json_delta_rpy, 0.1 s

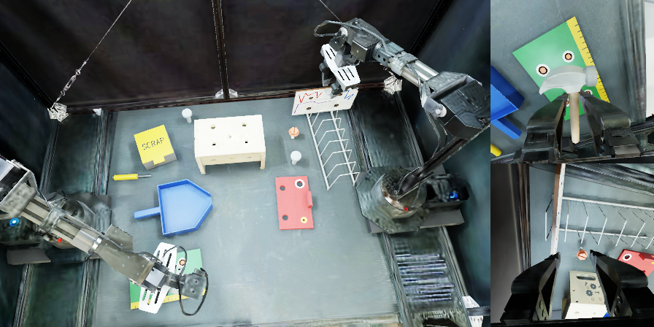R 307 -309 179, -2 0 -100, -97 -22 2, 40. L -175 190 85, 1 -1 -100, -95 31 -1, 15. Camera -287 -20 983, 42 -2 -91, -9 -100 -2

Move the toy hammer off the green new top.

{"right": {"position": {"x": -8.2, "y": 3.7, "z": -0.2}, "rotation": {"roll": 0.1, "pitch": 0.0, "yaw": 2.0}, "grip": 0.69}, "left": {"position": {"x": -2.4, "y": 4.7, "z": 1.9}, "rotation": {"roll": 0.0, "pitch": 0.1, "yaw": -1.8}, "grip": 0.00}}
